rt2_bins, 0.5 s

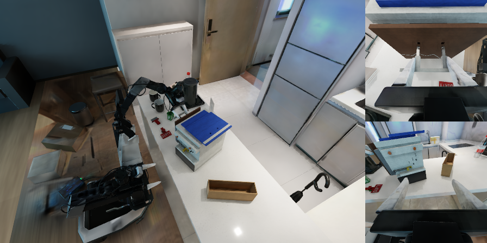R 126 -338 195, 100 0 -6, 0 -100 -10, 101. L 431 23 226, 27 -80 -54, -95 -32 0, 76. Camera 87 -825 1055, 27 66 -70, 93 -38 0

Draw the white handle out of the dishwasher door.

0 128 128 128 128 128 128 0 117 158 133 116 122 131 168
